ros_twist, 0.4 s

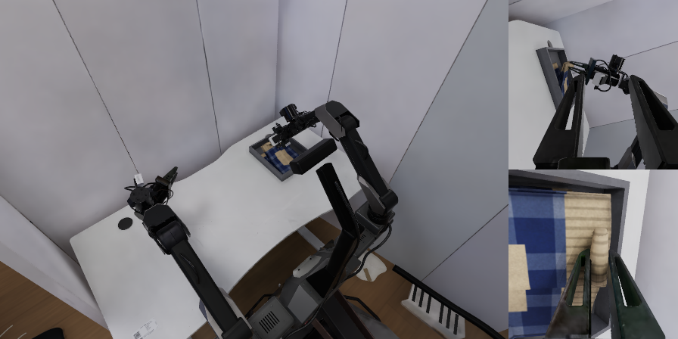R 549 -283 89, 58 35 -74, 79 1 62, 12. L 537 197 236, 48 -88 4, -27 -10 96, 34. Camera -181 390 1019, 52 -41 -75, -63 -78 -2

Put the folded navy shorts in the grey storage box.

right_twist: {linear: {x: 0.018, y: 0.001, z: -0.042}, angular: {x: 0.00, y: 0.16, z: 0.01}}
right_gripper: {position: 0.000}
left_twist: {linear: {x: 0.000, y: 0.000, z: 0.000}, angular: {x: 0.00, y: 0.00, z: 0.00}}
left_gripper: {position: 0.034}
